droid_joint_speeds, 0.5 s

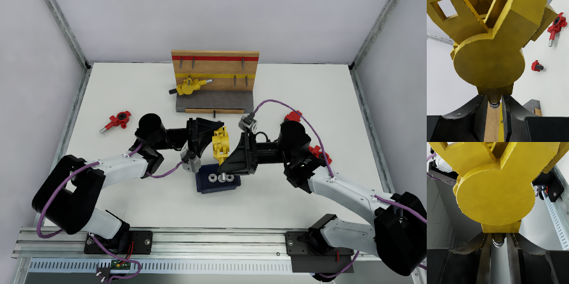R joints 36 67 32 30 -56 77, 141 -4 251, -4 100 -5, 16 -4 -99, 17. L joints -31 83 34 57 57 65, 271 0 239, 4 -100 6, -33 -7 -94, 17. Camera -174 16 938, 50 0 -87, 1 -100 0

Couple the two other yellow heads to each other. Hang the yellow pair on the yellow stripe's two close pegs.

[0.01, -0.03, 0.05, -0.10, 0.02, 0.34, 1.00, 0.01, -0.04, 0.04, -0.10, 0.00, 0.39, 1.00]
